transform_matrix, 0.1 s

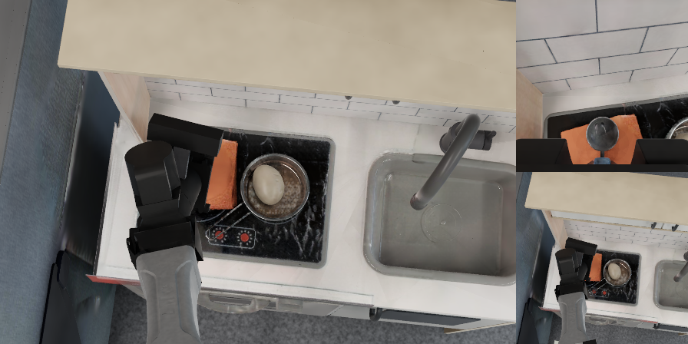R 415 91 43, 71 -10 -69, -15 -99 -1, 15. Camera 161 -30 1217, 22 2 -98, 10 -99 0
matrix: 0.684 -0.148 0.714 0.415 -0.111 -0.989 -0.099 0.091 0.721 -0.012 -0.693 0.043; gripper: 0.015

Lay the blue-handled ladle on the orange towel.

matrix: 0.699 -0.165 0.696 0.410 -0.115 -0.986 -0.119 0.087 0.706 0.003 -0.708 0.021; gripper: 0.000
